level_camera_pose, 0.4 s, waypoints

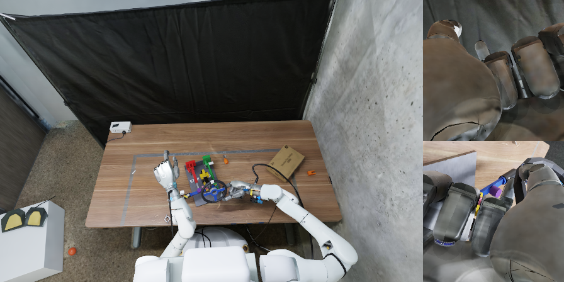R 36 1190 454, -75 43 -50, 25 -52 -82, 9, tips -37 -154 228, -36 -170 229, -13 -144 130, 6 -146 130, 25 -150 123. L -213 1006 599, -6 41 91, -67 -69 27, 26, tips -36 145 235, -35 177 234, -12 143 138, 9 144 134, 28 149 125. Camera 1391, -1 83 56, 100 2 0
R509798363425543450525448418009t500500500i500500500m500500500r500500500l500500500 L447752400494541591433431527026t500500500i500500500m500500500r500500500l500500500

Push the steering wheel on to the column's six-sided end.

R506799364425542450526448418000 L447751400494542591433431527029t500501500i500499500
